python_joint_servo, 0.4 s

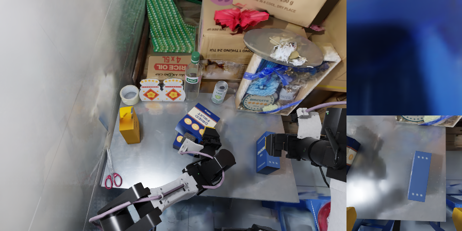R joints -12 76 98 -83 -5 -12, 272 -275 317, 50 -1 -86, 1 -100 2, 94. L joints -55 100 55 17 -55 -95, 360 -47 169, 96 5 -27, 27 -31 91, 43. Camera 53 52 866, 47 3 -88, 5 -100 -1
right.servo_j([-0.216, 1.320, 1.711, -1.448, -0.086, -0.201])
right.gripper.move(0.094)
left.servo_j([-0.965, 1.749, 0.962, 0.292, -0.954, -1.658])
left.gripper.move(0.043)

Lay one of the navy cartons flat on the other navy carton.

left.servo_j([-1.028, 2.073, 0.887, 0.899, -1.182, -1.722])
left.gripper.move(0.033)
